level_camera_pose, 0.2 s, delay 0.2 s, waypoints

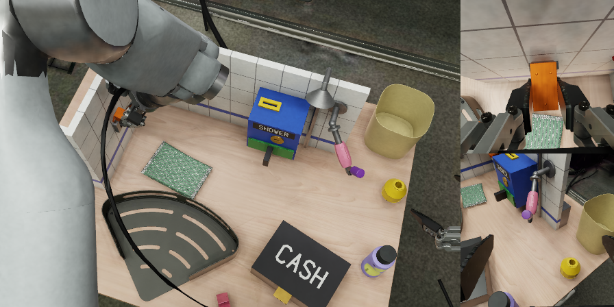R 329 742 280, -51 50 70, 81 0 59, 100. L -208 849 480, -47 87 16, 33 0 95, 22. Camera 994, 0 90 43, 100 0 0
R582685320449550570581500559100 L448712370453587516533500595022

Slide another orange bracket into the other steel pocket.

R582685320448550570580500560100 L448708371453587516532500595000
